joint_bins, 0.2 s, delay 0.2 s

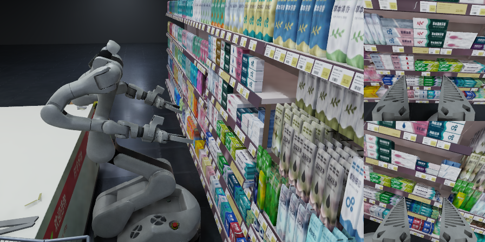R joints -142 -3 5 -152 -8 -4 4, 220 -235 753, 96 6 -26, 12 -97 23, 115. L joints 128 -1 -14 -165 -12 41 -6, 252 260 755, 91 -4 -41, -2 -100 5, 115. Camera -47 -1754 1419, 14 93 -34, 99 -15 0

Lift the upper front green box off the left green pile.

145 114 129 158 99 156 116 222 101 169 137 143 141 146 121 224
